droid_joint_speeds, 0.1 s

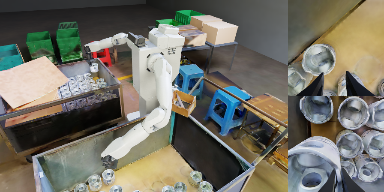R joints -76 -90 94 64 -4 37 74, 417 -800 444, -1 12 -99, 98 18 1, 9. L joints 50 60 -82 -63 -4 -36 62, 520 475 198, -18 -30 -94, -82 57 -2, 31. Torso joints -592. Base. Camera 649 1366 1428, -33 -76 -56, -92 40 0

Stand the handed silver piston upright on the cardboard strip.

[0.16, 0.03, 0.15, -0.14, -0.01, 0.10, -0.30, 1.00, -0.10, -0.22, -0.04, 0.26, -0.09, -0.05, -0.12, 0.65, 0.000, 0.000, 0.000, -0.02]
